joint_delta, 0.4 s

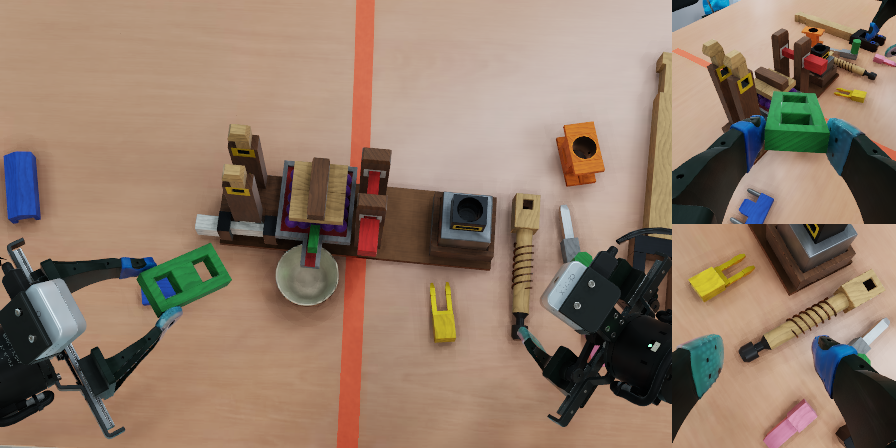R joints -6 54 -36 83 18 23 3, 221 -180 77, 45 53 -72, 83 -55 10, 51. L joints 24 -64 25 90 -19 -22 -42, 204 150 183, 53 -81 -24, -84 -53 -7, 36. Camera 44 4 914, 29 1 -96, 3 -100 0

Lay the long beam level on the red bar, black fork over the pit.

R511485543507627463348502 L552455470515452515488464
